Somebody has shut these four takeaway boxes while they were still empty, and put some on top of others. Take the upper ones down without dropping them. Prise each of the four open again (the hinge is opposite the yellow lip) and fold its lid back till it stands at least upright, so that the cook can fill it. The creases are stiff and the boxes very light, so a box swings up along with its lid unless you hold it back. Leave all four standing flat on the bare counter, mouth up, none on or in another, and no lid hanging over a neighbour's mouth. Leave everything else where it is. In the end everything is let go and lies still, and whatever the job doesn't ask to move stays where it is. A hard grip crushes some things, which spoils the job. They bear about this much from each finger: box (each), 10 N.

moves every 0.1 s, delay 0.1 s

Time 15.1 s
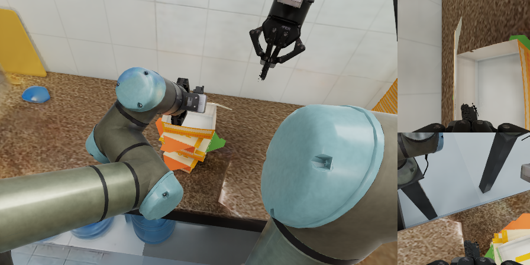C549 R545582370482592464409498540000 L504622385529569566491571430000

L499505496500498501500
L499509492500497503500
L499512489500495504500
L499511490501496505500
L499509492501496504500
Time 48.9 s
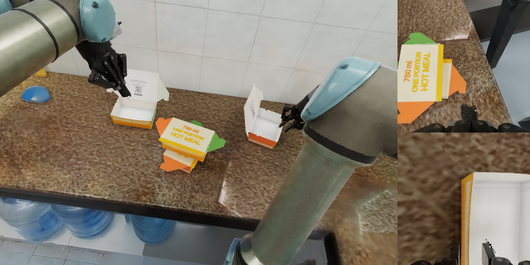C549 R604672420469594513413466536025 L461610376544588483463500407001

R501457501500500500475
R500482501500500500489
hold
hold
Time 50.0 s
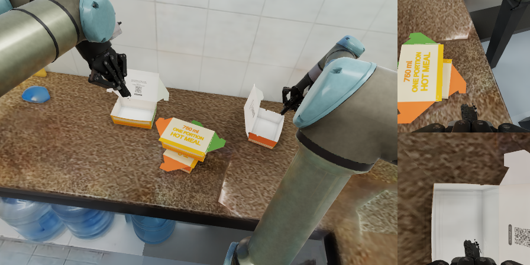C549 R587655424467595502413469538000 L461610376544588483463500407001

R400462496482496499500
R406462489483496497500
R423469485486497497500
R450479487491498497500
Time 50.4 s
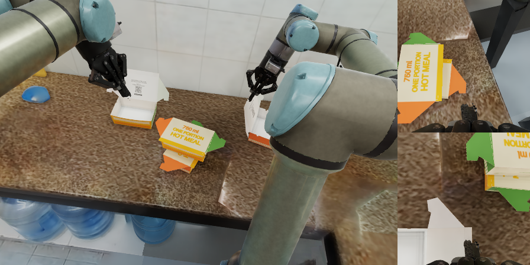C549 R553641422470593480410479539000 L461610376544588483463500407001

R478491493496499499500
R495498499
hold
hold
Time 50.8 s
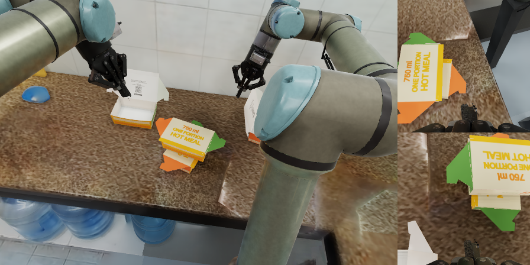C549 R547639420471593476410482539000 L461610376544588483463500407001

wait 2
R477511494497499498500
R427535476488496494500
R383556455481493489500
R414542464485494492500
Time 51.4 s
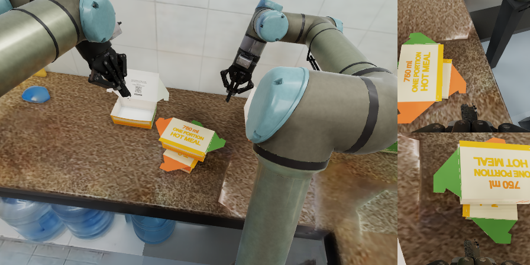C549 R525649413477590464407492537000 L461610376544588483463500407001

R444528472491496493500
R480510489497499497500
R484508491497499497500
hold
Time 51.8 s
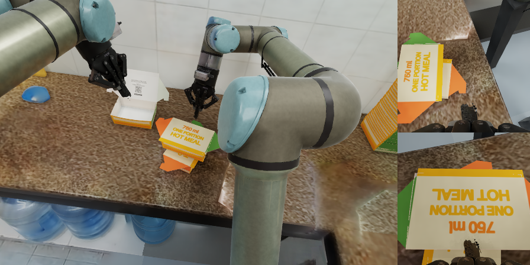C549 R511656407484588456406500534000 L461610376544588483463500407001

hold
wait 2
L501502501
L504509501502500502500
L509518502503501504500
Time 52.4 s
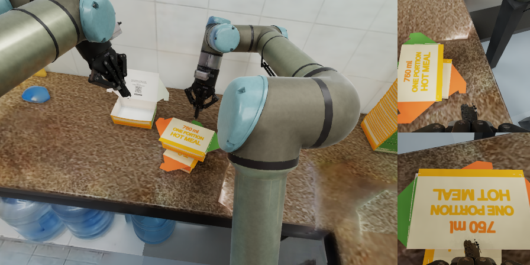C549 R511656407484588456406500534000 L462611377543589483463500407001

L515528502505502507500
L519535503507502508500
L523542503509502509500
L525545502511501510500
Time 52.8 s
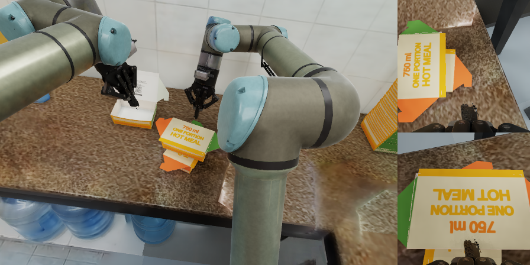C549 R511656407484588456406500534000 L468623378534593490461504408001

L528548501512501510500
L529549498514500510500
L530548496516500509500
L530544494518499508500
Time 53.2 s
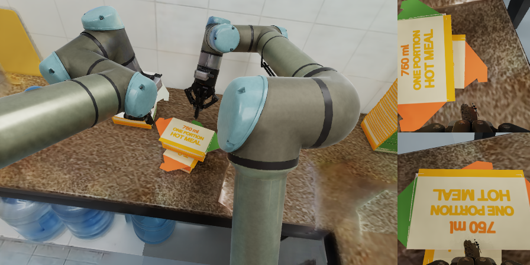C549 R511656407484588455406500534000 L478641377522597507460516410001

L530540491519499506500
L528536488519498504500
L525530485519498502500
L521524483519497500500
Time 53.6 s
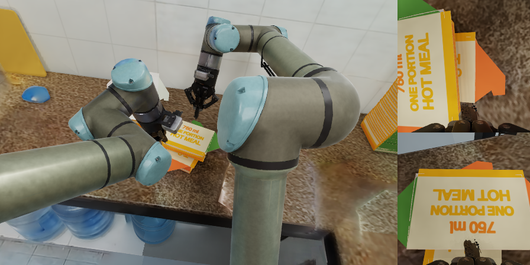C549 R511656407484588455406500534000 L488655373516594531460535415001

L517518481519497498500
L513513480518496496500
L509508480516497494500
L505504480515497494500
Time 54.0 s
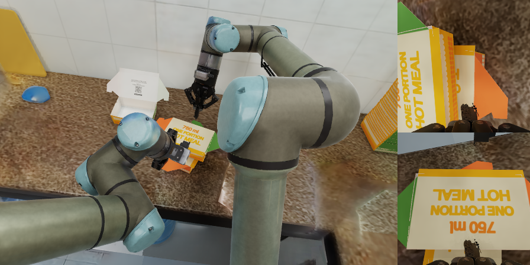C549 R511656407484588455406500534000 L493661366519583552466555424001

L502501481513497494500
L500498483511497494500
L499497487508498494500
L499497490506499495500
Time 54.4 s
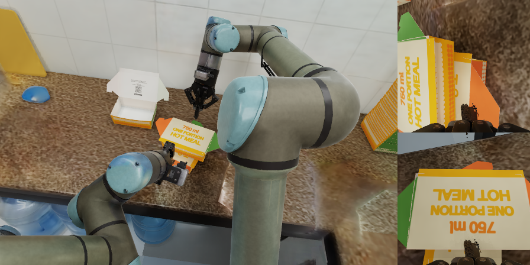C549 R511656407484588455406500534000 L492661360523573564473568432001

L500498494504499497500
L500498497
hold
hold
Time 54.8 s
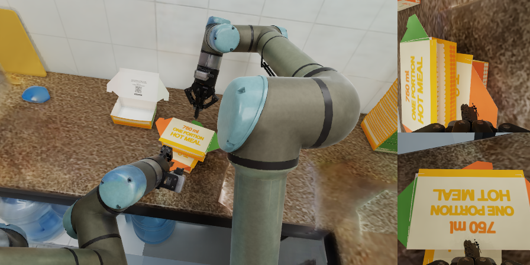C549 R511656407484588455406500534000 L492660359524571567476571434001

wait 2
L504503505
L511510520
L518521540
L519531554
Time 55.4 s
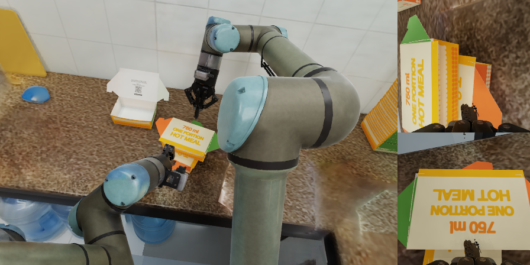C549 R511656407484588455406500534000 L496663365524571567476571434001

L515535554
L508528539
L503515519
L500504505
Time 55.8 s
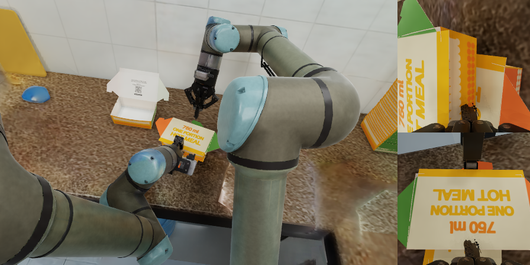C549 R511656407484588455406500534000 L500674380524571567476571434001

hold
hold
hold
R499508499
R495522499
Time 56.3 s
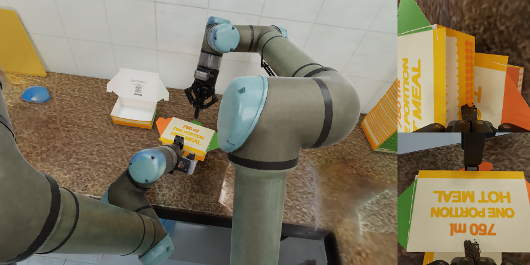C549 R511657407484588455406500534000 L500674380524571567476571434001

R494528498
R496518499
R499506500
hold
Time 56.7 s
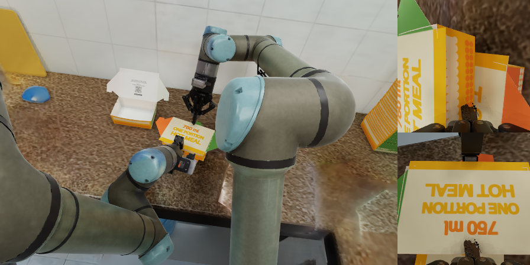C549 R510664406484588455406501534000 L500674380524571567476571434001

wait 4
R500501500
hold
hold
R500502499
R500503499
R500502500
hold
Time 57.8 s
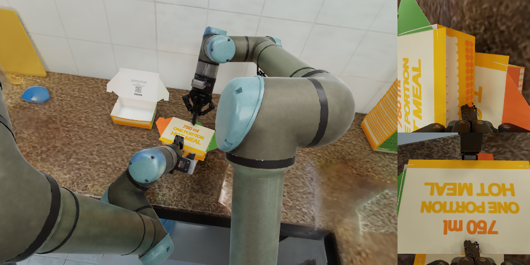C549 R510664406484588456406500534000 L500674380524571567476571434001

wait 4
L499496498
L499492495
L499477495
L500465497
L502459505
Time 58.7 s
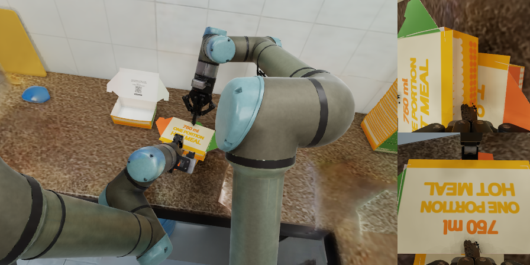C549 R510665406484588455406500534000 L500667379524571567476571434001

L504463511
L506464519
L507460523
L505473517
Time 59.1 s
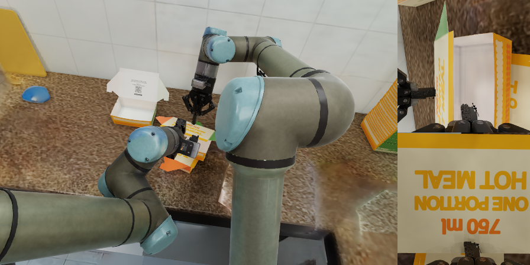C549 R510664407484588456406500534000 L502653384524571567476571434001

L502488507
hold
hold
R502496503 L499505496
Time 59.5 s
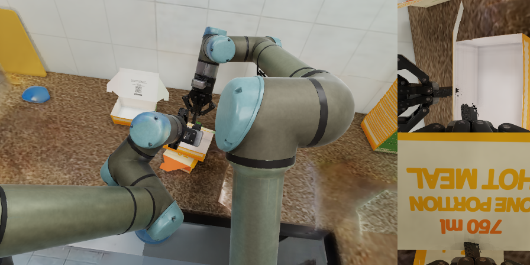C549 R510664406484588455406500534000 L502650386524571567476571434001

R504492506 L497510492
R506488510 L497513489
R506487510 L497513489
R505490508 L498510492
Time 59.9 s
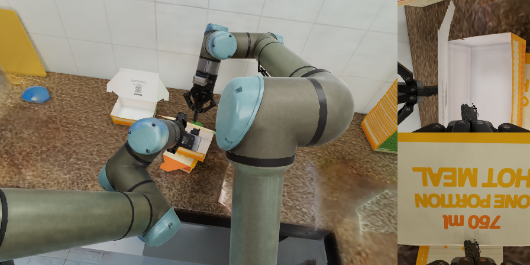C549 R511661409484588455406500534000 L501653383524570567476571434001

R508491506 L499512496
R512492504 L500514500
R515490504 L501518501
R512491503 L500515501
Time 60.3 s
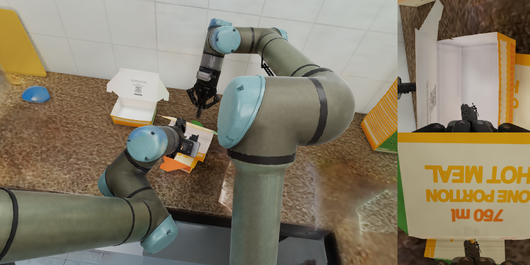C549 R515659410484588455406501534000 L501658383524570567476571434001

R512490504 L501514504
R512490503 L502512507
R514489504 L503513510
R514489504 L503512510
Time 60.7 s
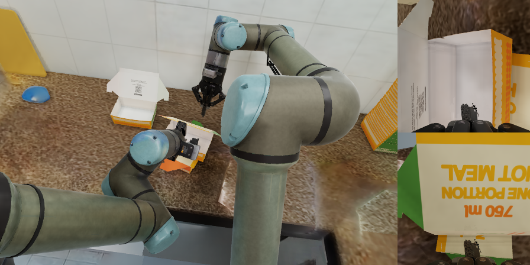C549 R519656411484588455406501534000 L502662385524571567476571434001

R514489504 L503506509
R514490503 L503499507
R513490503 L503494507500500500515
R513490504 L502494507500500500515
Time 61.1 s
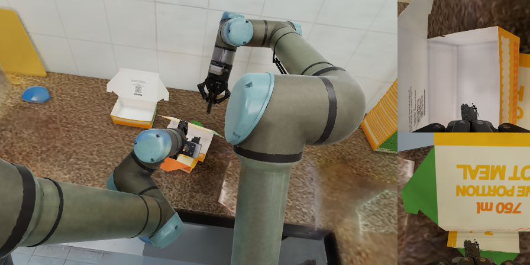C549 R524653412484588455406501534000 L503663387524571567476571434001

R513489504 L502495507497500501531
R514489504 L502498506495500502518
R514489503 L502502506489500504523
R514489503 L502505506485500505510
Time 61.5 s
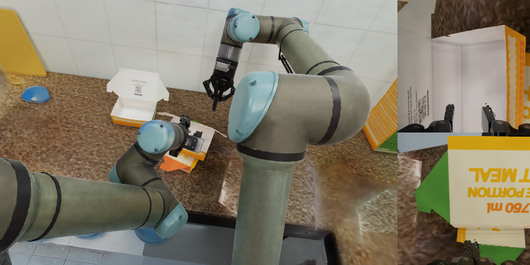C549 R528650413484588455406501534000 L504663390522575562474566430033

R513489503 L502506506481500506514
R513490504 L502507505481500506508
R513490504 L501509505481500506515
R514490503 L501511504482500506508
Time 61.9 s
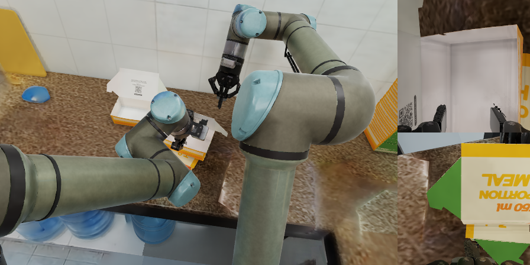C549 R533647414484588455406500534000 L504665392515589542469545416047

R514490503 L501512504482500506517
R514489503 L501512503482500506509
R513489504 L501512503481500506518
R513490503 L500513502481500506510
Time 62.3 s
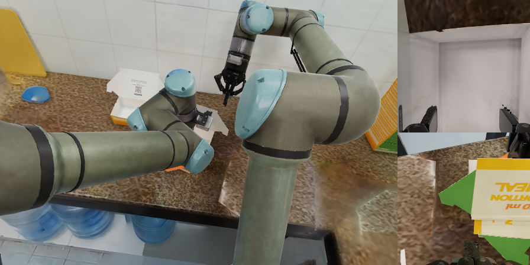C549 R537644414484588455406500534000 L505670393507598521466522408065

R513490503 L500513501482500506509
R514490503 L499513499482500506500
R514490503 L499509498487500505500
R514490503 L499506498492500503500
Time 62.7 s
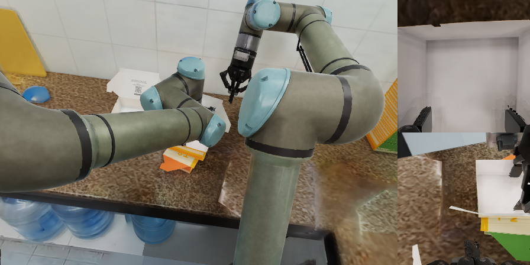C549 R542641415484588455406500534000 L505674393500600499465499406074

R513491503 L499500499497500501460
R513490504 L500496500499500500460
R509483502 L498476495502500499462
R505474501 L497458489504500499479
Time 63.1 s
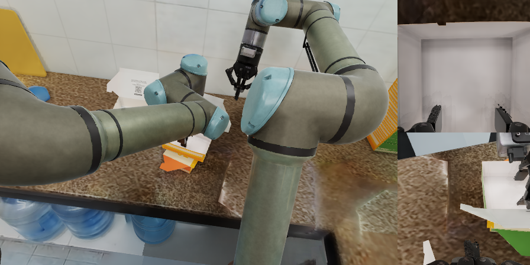C549 R546637416484588455406500534000 L504672392499600497466497406040

R501472501 L494459480506500498495
R501476501 L492473476507500498500
R501480501 L491483473508500497500
R501480500 L492482473508500497500
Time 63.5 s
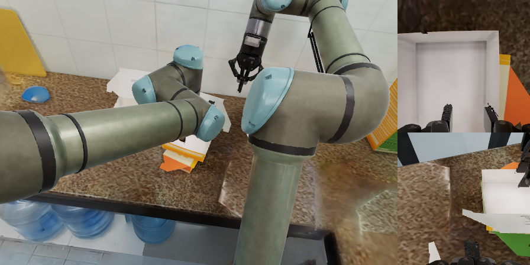C549 R546628416484588455406500534000 L501660384502600505466506406034

R501487501 L495489482505500498500
R501495500 L498495492
hold
hold
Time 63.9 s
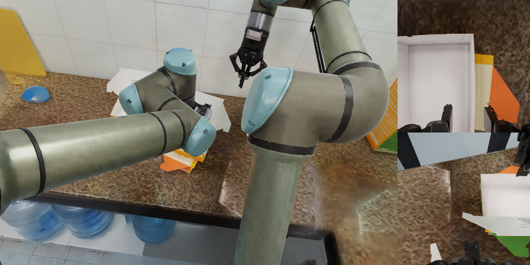C549 R546625416484588455406500534000 L500657380504599510466511407034

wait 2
L501506500505500499500
L502512500509499498500
L503515500512499496500
L503514500511500496500
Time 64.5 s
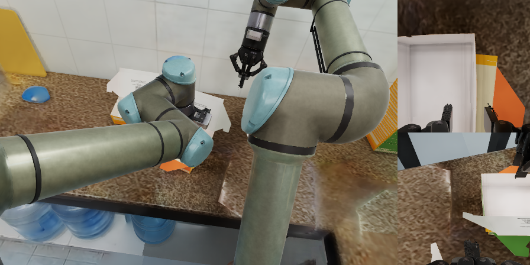C549 R546625416484588455406500534000 L501660380506598518467519408034

L502514500512500496500
L502514499512500496500
L502514501507500497490
L502513503503500499490
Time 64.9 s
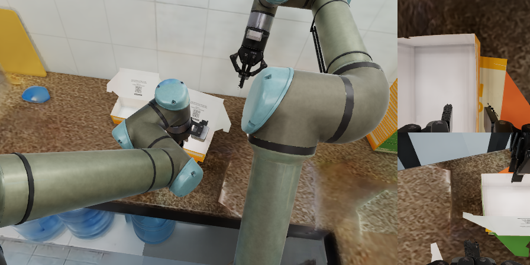C549 R546625416484588455406500534000 L501666380511594532468534411034

L502513505500500500491
L501512505
L501512503
L500510503
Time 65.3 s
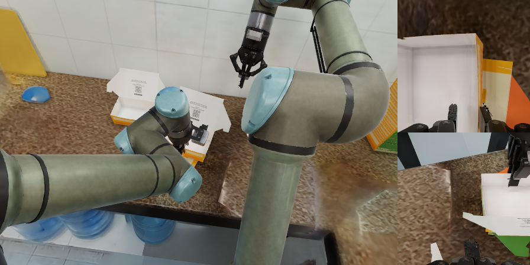C549 R546625416484588455406500534000 L502670382512594532468534411024

L500506502500500500491
L499502501500500500491
L499499500500500500484
L499499500500500500492
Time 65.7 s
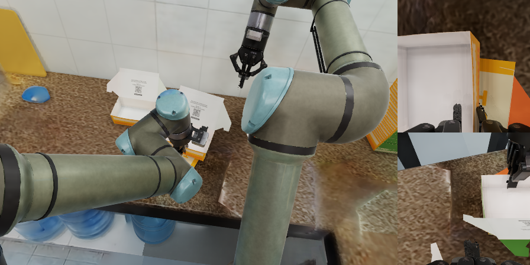C549 R546625416484588455406500534000 L502671382511594532468534411015

L499499500500500500493
hold
L499495500
L499492500
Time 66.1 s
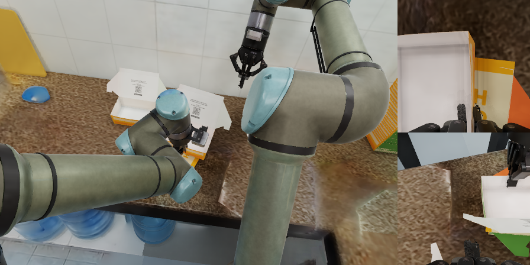C549 R546625416484588455406500534000 L502671382511594532468534411007

L500482500
L501474501
L501479501
L500491501
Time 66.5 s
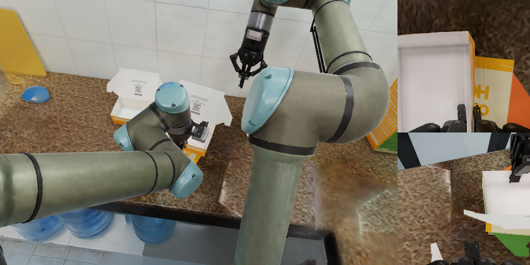C549 R546625416484588455406500534000 L502664382511594532468534411007

hold
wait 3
L470498497500496500500
L405496485500488500500
L350498468500481500500
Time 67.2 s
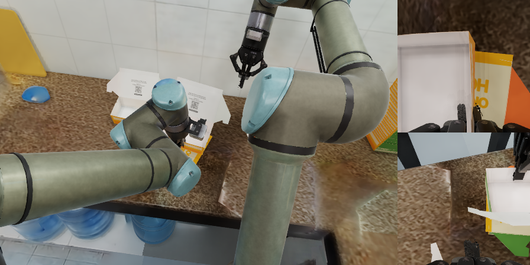C549 R546625416484588455406500534000 L490663381510594532473533410007

L390499473500486500500
L429502476500490500500
L475501490500496500500
L480502492500497500500
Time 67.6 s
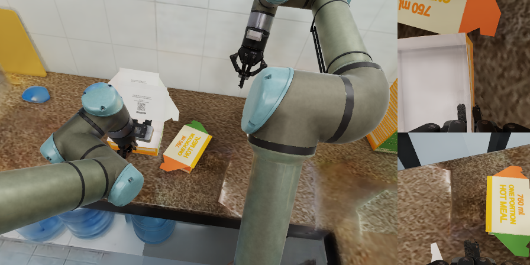C549 R546625416484588455406500534000 L456664372504594533487534407008

hold
hold
hold
hold
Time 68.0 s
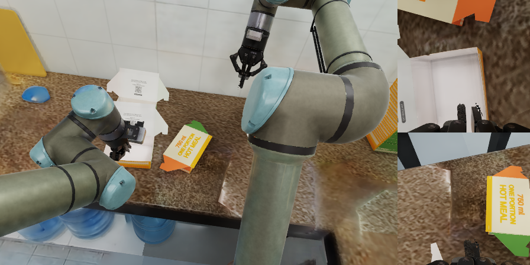C549 R546625416484588455406500534000 L456664372504594533487534407008

L498505500500498500527
L496511499500496500527
L494516499500494500525
L493516498500494500512
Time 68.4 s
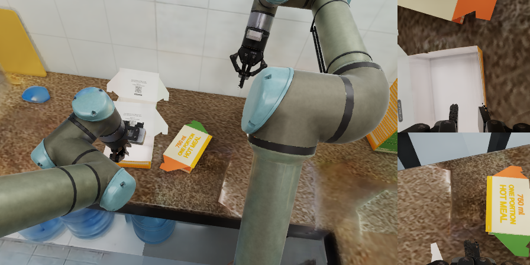C549 R546625416484588455406500534000 L455667372503594534491534406035

L493516498500494500500
L493516498500494500500
L495512499499496500500
L497511500
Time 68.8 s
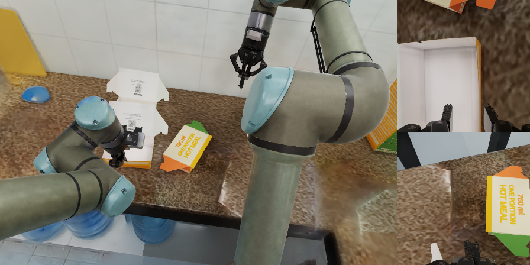C549 R546625416484588455406500534000 L453672372501594534497534406034

L498513502
L499516503
L499517502
L499515501
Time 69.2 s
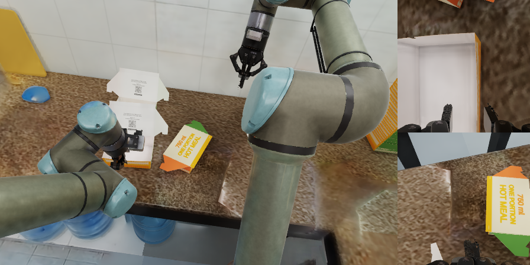C549 R546625416484588455406500534000 L453677373501594533498533406034

L499514502500500500490
L499513503500500500490
L499513504500500500491
L499512503
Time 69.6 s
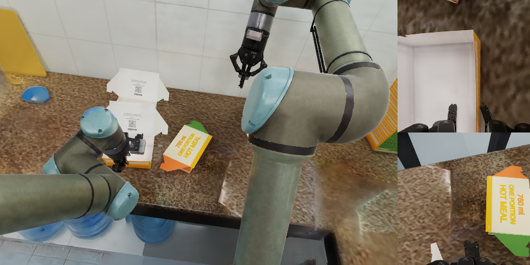C549 R546625416484588455406500534000 L453682374501594533498533406024

L499511503
L499509502
L499507502
L499503501500500500491
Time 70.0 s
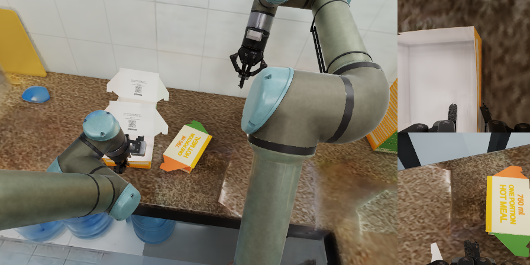C549 R546625416484588455406500534000 L453685375501594533498533406024

L499501500500500500491
L499499500500500500484
L499499500500500500492
L499499500500500500493
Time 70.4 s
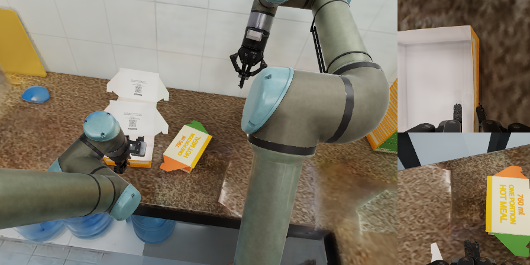C549 R546625416484588455406500534000 L452685375501594533497533406008

hold
L500495500
L500492500
L500484500
